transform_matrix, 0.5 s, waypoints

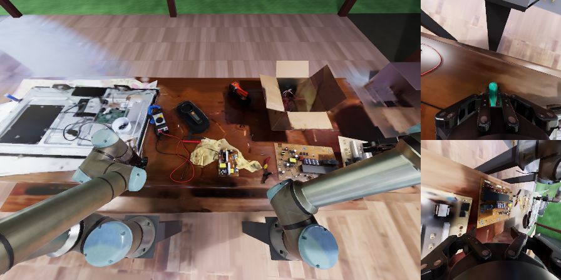R 382 -739 134, 16 70 -70, -4 71 70, 87. L 307 386 22, -5 -1 -100, -27 96 0, 21. Camera 75 2 775, 48 1 -88, 1 -100 -1
right matrix: -0.986 -0.036 0.161 0.382 0.088 0.710 0.699 -0.739 -0.139 0.703 -0.697 0.134; gripper: 0.087
left matrix: -0.963 -0.267 -0.046 0.307 -0.267 0.964 -0.012 0.386 0.048 0.001 -0.999 0.022; gripper: 0.021

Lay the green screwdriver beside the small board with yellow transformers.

right gripper: 0.088
left matrix: -0.964 -0.266 -0.025 0.303 -0.266 0.964 -0.008 0.371 0.026 -0.002 -1.000 0.050; gripper: 0.000
